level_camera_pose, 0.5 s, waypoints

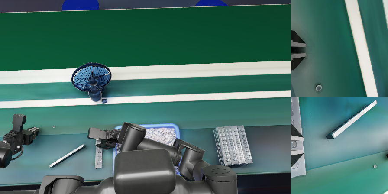R -226 1181 247, -60 80 3, 6 0 100, 16. L -565 1194 309, 12 84 53, 97 1 -23, 11. Camera 1214, 1 92 39, 100 -1 0
R444795312440580503506500600016 L359799327512584553597501477011

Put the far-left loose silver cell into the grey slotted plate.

R445794313440580503506500600018 L375787322523584550591501458005
